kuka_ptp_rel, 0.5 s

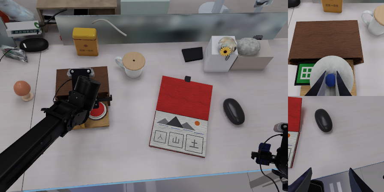R joints -38 55 51 -49 -18 -21, 233 -430 169, 63 -14 -77, -21 -98 0, 59. L joints -26 103 82 -28 -22 -24, 449 132 144, 69 4 -72, 5 -100 -1, 16. Camera 30 15 865, 49 -9 -86, -7 -100 7

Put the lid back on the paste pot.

R: GRIP(59.6)
L: PTP_REL {A1 -4.83, A2 -1.84, A3 -9.32, A4 6.86, A5 -3.89, A6 -3.50}
L: GRIP(0.0)
